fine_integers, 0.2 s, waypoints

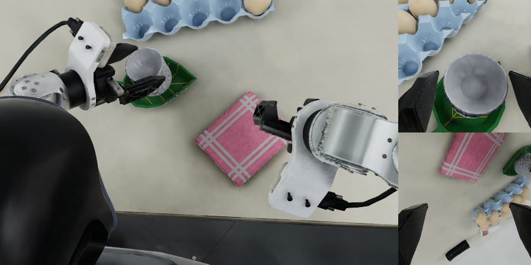R 241 -125 117, 40 42 -81, 14 85 51, 79. L 352 96 68, 61 -60 -51, -69 -72 1, 68. Camera -17 -195 727, 36 27 -89, 12 -96 -24
24079,-12486,11691,3479,26650,6924,7864,35180,9584,6825,22706,-9068,12779,6781

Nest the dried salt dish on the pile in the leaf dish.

24063,-12491,11679,3480,26649,6973,8030,34436,10265,10010,22728,-9042,12842,7990
